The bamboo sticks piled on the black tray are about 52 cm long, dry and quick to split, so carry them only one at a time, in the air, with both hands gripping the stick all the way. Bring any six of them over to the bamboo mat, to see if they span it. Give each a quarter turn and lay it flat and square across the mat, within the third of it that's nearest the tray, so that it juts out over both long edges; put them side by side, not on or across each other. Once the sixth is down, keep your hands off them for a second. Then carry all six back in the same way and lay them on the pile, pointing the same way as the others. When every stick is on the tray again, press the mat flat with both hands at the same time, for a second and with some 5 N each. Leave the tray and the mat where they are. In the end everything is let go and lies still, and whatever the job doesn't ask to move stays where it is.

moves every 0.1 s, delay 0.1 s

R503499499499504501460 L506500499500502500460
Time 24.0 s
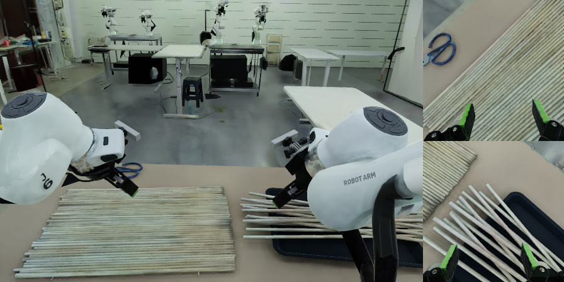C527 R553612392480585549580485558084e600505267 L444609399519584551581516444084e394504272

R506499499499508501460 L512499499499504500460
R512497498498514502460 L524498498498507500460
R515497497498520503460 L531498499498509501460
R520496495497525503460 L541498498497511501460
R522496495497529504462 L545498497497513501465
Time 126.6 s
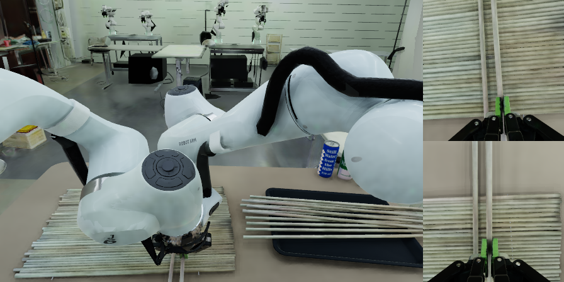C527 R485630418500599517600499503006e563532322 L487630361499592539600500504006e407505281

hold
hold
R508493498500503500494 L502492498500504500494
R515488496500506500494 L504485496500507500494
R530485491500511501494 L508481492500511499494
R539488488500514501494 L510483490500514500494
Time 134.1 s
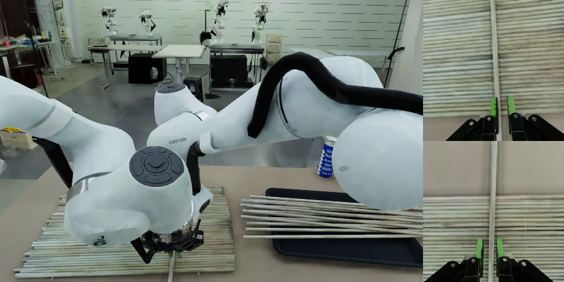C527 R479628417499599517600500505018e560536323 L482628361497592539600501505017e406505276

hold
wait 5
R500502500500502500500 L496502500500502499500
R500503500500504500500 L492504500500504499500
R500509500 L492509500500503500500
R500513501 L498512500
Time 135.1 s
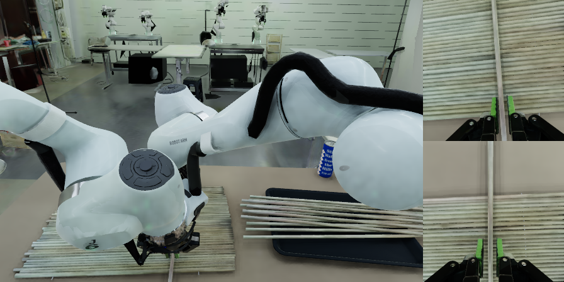C527 R479630417500599517600500502018e560536323 L479630361499592539600500502017e406505276

R499515501 L503513500
R499512501 L502513501
R499507500 L501508501
R499504501 L501504500
R500502501501500500483 L501502500500500500483
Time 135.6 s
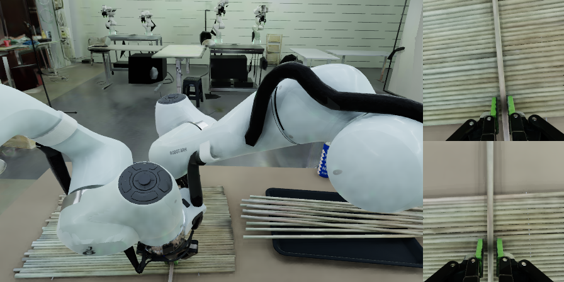C527 R479634417500599517600500502016e560538324 L479634361499592540600500502016e407505279

R499501501501500500483 L501502500500500500483
R500501500500501500486 L501502500499500500485
R501501500500501500494 L501502499499500500494
R500497500500500500494 L501499499499500500494
R500493500500500500494 L501495499499500500494
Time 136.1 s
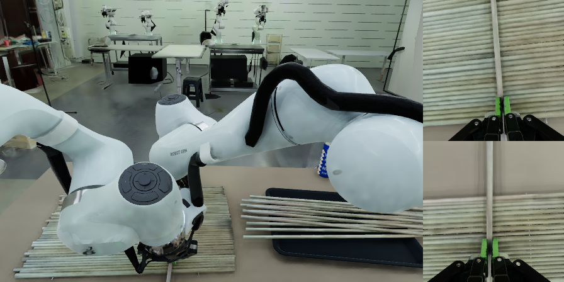C527 R479635417500598517600500502006e560537324 L479634361499592539600500502006e406505278

R500486500 L501488499
R500481500 L500482499
R499488500 L499488499
R499497500 L499496499
R499502500
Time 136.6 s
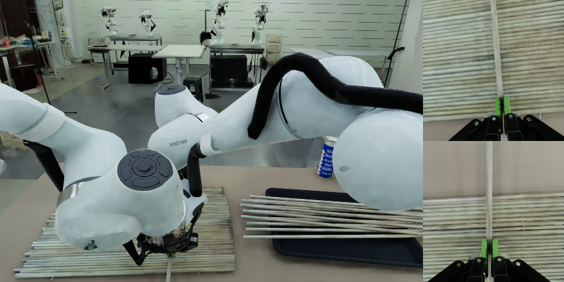C527 R479629417500598517600500502006e560536323 L480630361499592539600500502006e405505275

hold
hold
hold
hold
hold
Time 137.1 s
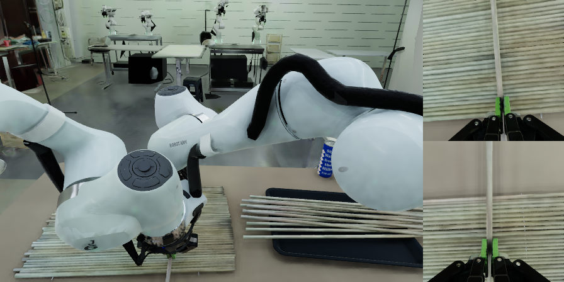C527 R479629417500598517600500502006e561534322 L479630361499592539600500502006e404504274

R507494498500503500494 L502493497500503500494
R516489495500506500494 L505485495500506500494
R532485490500511500494 L509481491500511500494
R541487486500515500494 L512483489500515500494
R553492483500519500494 L517488489500519499494
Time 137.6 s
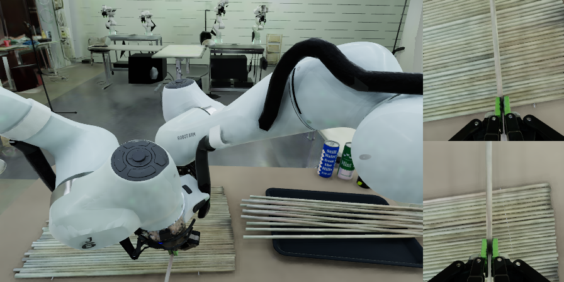C527 R491623414503599516599499486006e566528317 L483623359505592539599501486007e402504271

R560495481501521501494 L519492491500521499494
R563498480501522501494 L522495494500522499494
R562500480501522501494 L522497497500522499494
R562501481501522500494 L524500502499522500494
R563501481501522500494 L526501505499522500494
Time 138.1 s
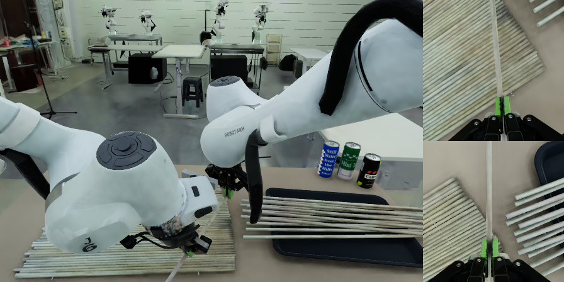C527 R526622403510599513583499444006e581513302 L495620357521592533583501444006e402504275

R564501481501522500494 L529501508499522500494
R563501480501522500494 L530501510499522499494
R562501480501522500494 L533502513499522499494
R563500481501522500494 L536501515499522500494
R563500481501522500494 L540501518499522500494
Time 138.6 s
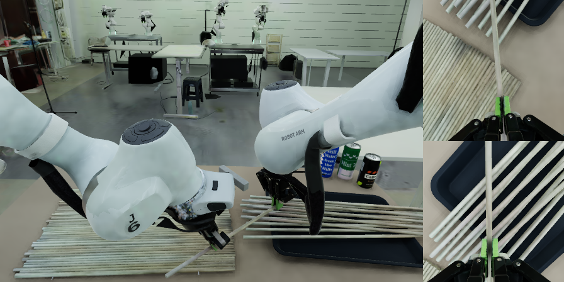C527 R560622393515599508552499415006e593507289 L512620363533592521552501415006e411507287

R563501480501522500494 L542501519499523500494
R562500480501522499494 L546502521499523500494
R562500480501522499494 L549502523499522500494
R563501481501522500494 L554502524499522501494
R562503480501522500494 L557504525499522501494
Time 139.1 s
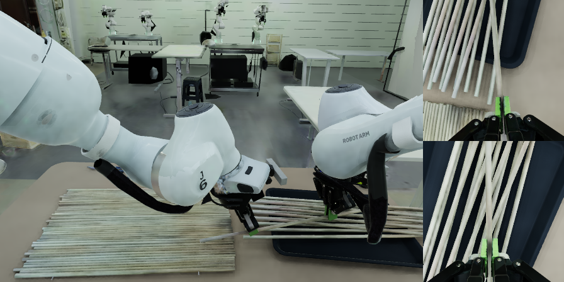C527 R590622384517599502517499401006e602505279 L534621374539592508517501401007e425515301

R553506483501519500494 L552507522498519501494
R544507486501516499494 L545509519499517500494
R529509491500512499494 L532509514500512500494
R522509493500508500494 L525509510499508500494
R511510497501505500494 L514509506499505501494
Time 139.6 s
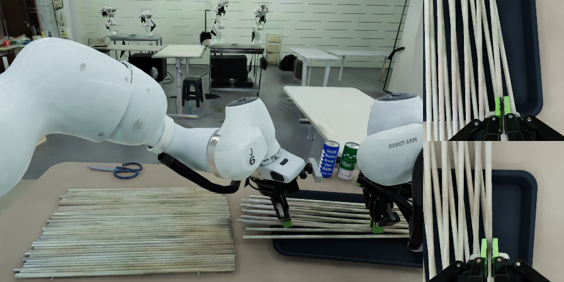C527 R612626377517598497489499401006e605505274 L556625383539592496489500401007e438530315

R507510498501503500494 L509509504500503500494
R501508500 L503507502
R500506500 L502505501
R499503501501500500514 L501502501500500500514
R499503500501500500511 L501502501500500500511
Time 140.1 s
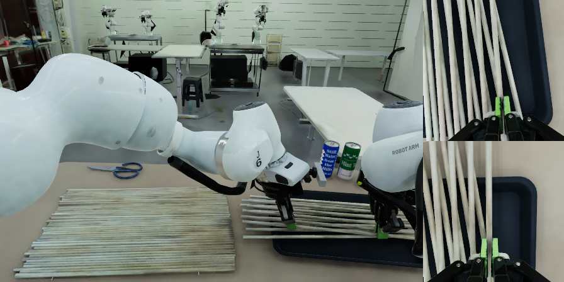C527 R613628376517598497487500401011e605505275 L557628383539592495487500401011e441533317

R499502500501500500510 L501501501500500500510
R500502498 L499501503
L499501503
L499501503
hold
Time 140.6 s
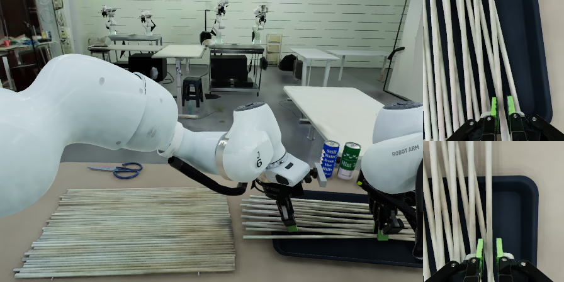C527 R613629376517598498487500401017e605505275 L557628383539592495487500401017e441533318

hold
hold
hold
R500492500 L500492500
R500484500 L500484500
R492479500500497499500 L491479500500497500500
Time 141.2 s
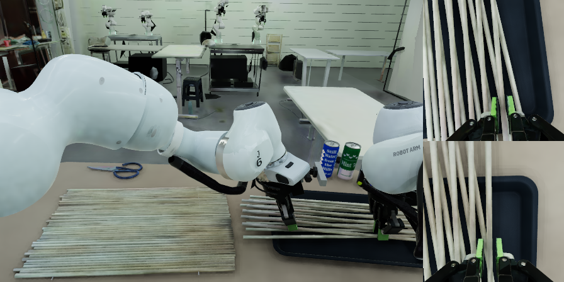C527 R613626377517598499487501401017e605505273 L558625384539592495487500401017e439531317

R484481501500494499500 L483482500500494500500
R469488503501490498500 L467489501501489500500
R462491505501486498500 L459492502501485499500
R449495507502481497500 L445496502502481499500
R443497508503479496500 L439497503502479498500
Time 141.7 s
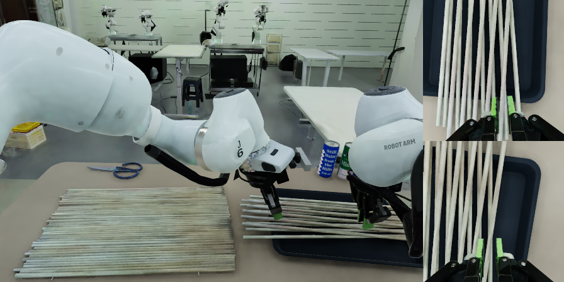C527 R596619379520598506511503401017e604505270 L541619386540592505511501401017e430521309

R439499509504478496483 L436500503502477498483
R440500509503478496483 L436500503501477498483
R441500511503478496486 L437500503501478499486
R440500510503479496495 L437499503502478499500
R440500510503479497500 L437500504502477499500
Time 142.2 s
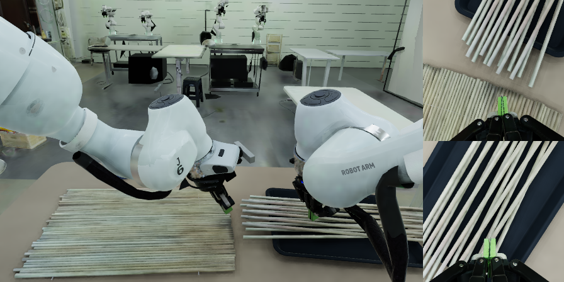C527 R563619383522595522551508415000e599505274 L508618388536590523551502414000e415510296

R441500510503478496500 L437501503502477499500
R441499511503478496500 L437500504502478499500
R439500510504478496500 L436499504502478499500
R440500511503478496500 L436499504502477499500
R440500510503479496500 L437500503502477499500
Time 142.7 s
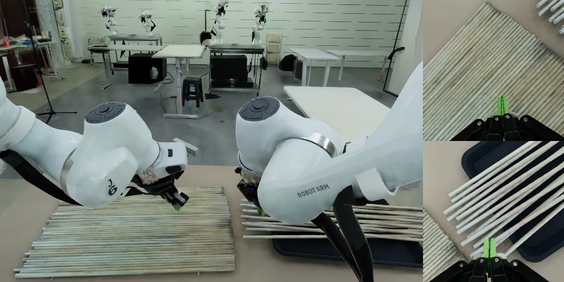C527 R531618387516592536583507444000e590506284 L474619391524589539582502443000e402505285

R439500511503479496500 L438500503502477499500
R439500511504478496500 L438500503502478499500
R440503510503478496500 L438501504502478499500
R440505511503478496500 L438504503502477499500
R447511510503481497500 L446511502502480499500
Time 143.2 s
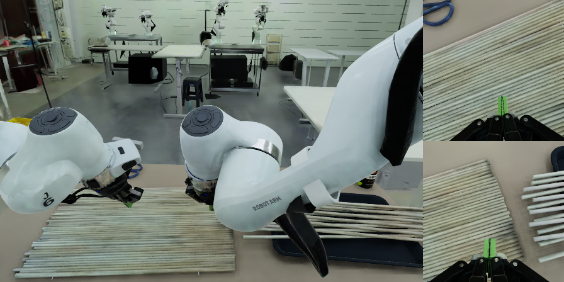C527 R499619391505588546599503484000e579511295 L441620393507587548599501484000e398504276

R454516509503484498500 L455516502502484499500
R467519506502488498500 L469519501501489499500
R475518505501492498500 L476519502501491499500
R485514504501495499500 L487515502500494499500
R491511503 L492512501
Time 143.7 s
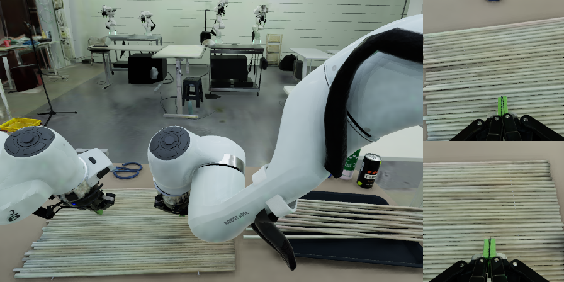C527 R482628393498587549600500505000e571517304 L424628394498587550600500505000e401504277

R497506502 L498505501
R498502501
R499499501
R500500501
hold
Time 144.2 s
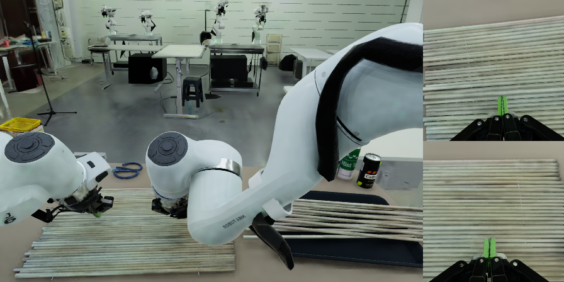C527 R481629394497587550600501505000e569518306 L424630395498587550600500505000e402504280

hold
R500506501 L500505498
R499511501 L500509496
R499511501 L500511497
R499508501 L500509500
R500504500 L500505501
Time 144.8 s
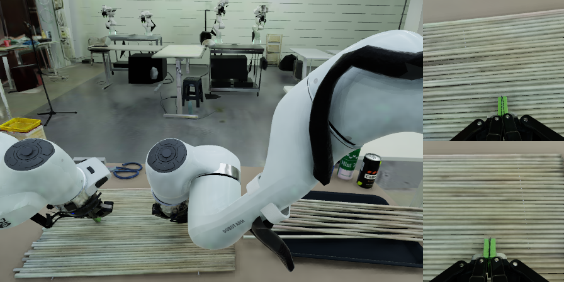C527 R481633394498587550600500505000e568519307 L423633393498587549600500505000e403505282

R499505500 L501504501
R499505500 L500503500
R499506501 L500504500
R500505500 L500503500
R500505500 L500502500
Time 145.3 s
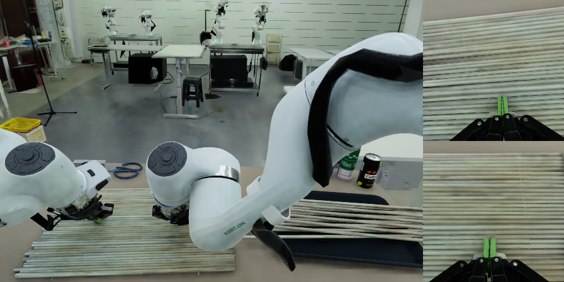C527 R481634394498586550600500505000e568520307 L423634393498586550600500505000e403505284

R500505500 L500502500
R500505500 L500502500
R500505500 L500502500
R500505500 L500502500
R500505500 L500502500
R500505500 L500502500
R500505500 L500502499
R500505500 L500502499
R500505500 L500502499
R500505500 L500502499
R500505500 L500502499
R500505500 L500502499
R500505500 L500502499
R500505500 L500502499
R500505500 L500502499
R500505500 L500502499
R500505500
R500497500 L500494499
R500490500 L500487499
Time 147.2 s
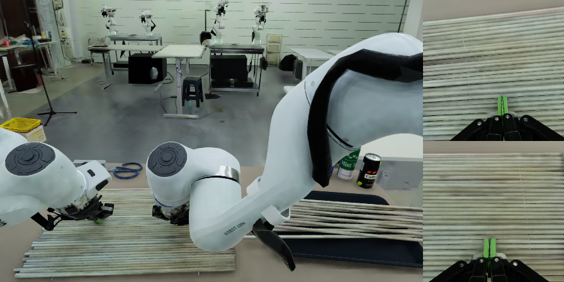C527 R481633394497587550600500505000e569518306 L424634393498587549600500505000e402505279

R500474498500499499540 L500471498501499500540
R500462496500499499540 L499460497501499501540
R500457493499500500540 L500454494501500501540
R501458493499500500540 L500455493500500500540
R502465494499500500540 L499461493500500499540
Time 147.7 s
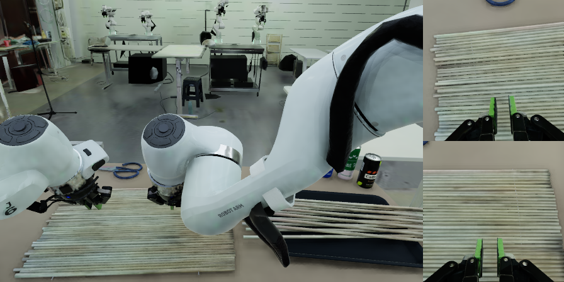C527 R481613392497586550600500506032e573514300 L423614391497587550600501505035e396505264

R501469493499500499540 L499466493500500499540
R500481495499500499540 L500476495500500499540
R500486497500500500539 L500483497500500500535
R500495498500500500531 L501492499500500500526
R501499499500500500523 L501496500501500500517
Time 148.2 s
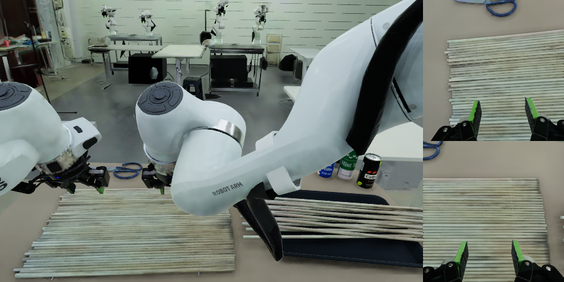C527 R481605390498586550600500505074e576512296 L423606389497587549600501505081e392506255

R501501499499500500515 L500498500501500499507
R500500499499500500506 L500497500
L500497500
L501497500
hold
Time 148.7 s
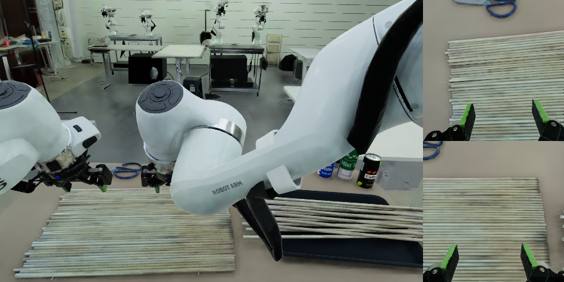C527 R481605390498587550600500505084e576512296 L423605389497587550600500506084e392507254

hold
hold
hold
hold
hold
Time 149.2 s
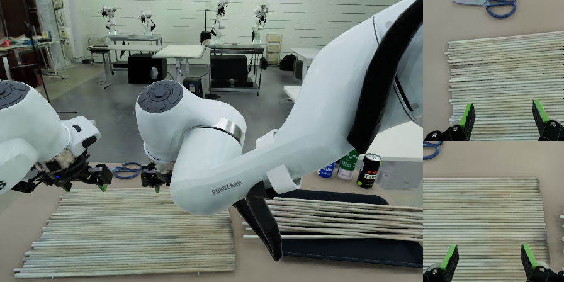C527 R481605390498587550600500505084e576512296 L423605389497586550600500505084e392507254

hold
hold
hold
hold
hold
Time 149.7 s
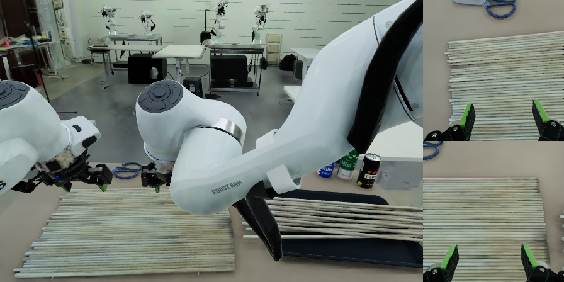C527 R481605390498587550600500505084e576512296 L423605389497586550600500505084e392507254

hold
hold
hold
hold
hold
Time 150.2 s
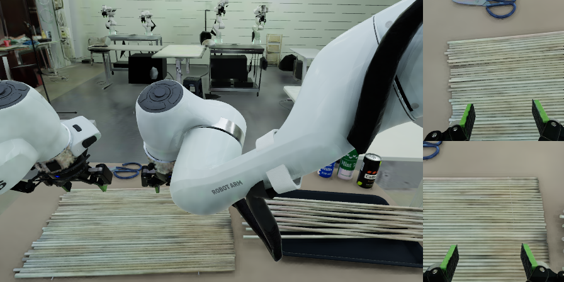C527 R481605390498587550600500505084e576512296 L423605389497586550600500505084e392507254

done
